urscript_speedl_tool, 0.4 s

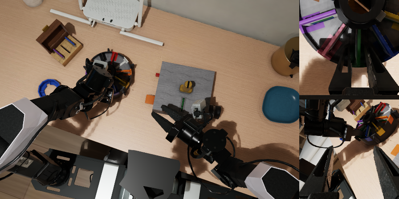R 31 752 135, -77 12 63, 51 72 48, 53. L -158 874 240, 11 89 45, 97 1 -25, 20. Camera 929, 0 98 22, 100 0 0

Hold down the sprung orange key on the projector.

speedl(in_tool([-0.004, 0.050, -0.088, 0.09, -0.41, -0.53]), a=5) # right
rq_move(109) # right
speedl(in_tool([0.024, 0.066, -0.051, -0.07, -0.02, 0.13]), a=5) # left
rq_move(200) # left
